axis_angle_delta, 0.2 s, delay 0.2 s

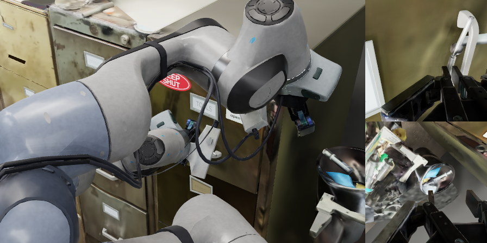R 374 -324 1469, 55 -2 -84, 61 69 39, 51. L 511 15 1196, 85 19 -50, -51 -1 -86, 11. Camera -412 -583 1983, 69 48 -55, 57 -82 0

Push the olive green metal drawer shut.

right position: 0.0 0.0 0.0; rotation: -0.24 0.96 -0.14 0.1; gripper: 5.0
left position: -1.8 0.4 1.0; rotation: 0.39 0.61 0.68 0.9; gripper: 1.2
